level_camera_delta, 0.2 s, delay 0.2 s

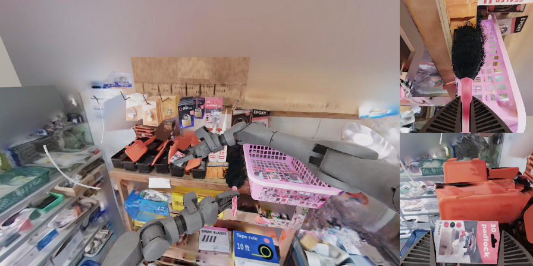R -99 399 656, -84 50 22, 26 0 97, 101. L 151 462 461, 85 2 52, 3 -100 -1, 12. Base. Camera 492, 0 37 93, 100 -1 0

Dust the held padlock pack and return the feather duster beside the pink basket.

R500500502500500500489 L502501501500500500488 B500500500
